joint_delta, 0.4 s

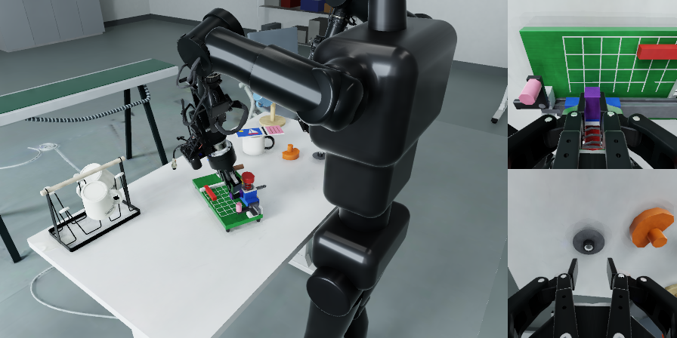R joints 104 -23 -57 107 60 -39 -13, 275 -322 89, 7 -33 -94, 98 18 1, 41. L joints -102 6 55 -78 -69 -5 31, 322 98 76, -10 -24 -97, 90 -44 1, 16. Camera -257 801 704, 50 -69 -52, -81 -59 0

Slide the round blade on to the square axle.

R490554450474544535540499 L500500500500500500500484
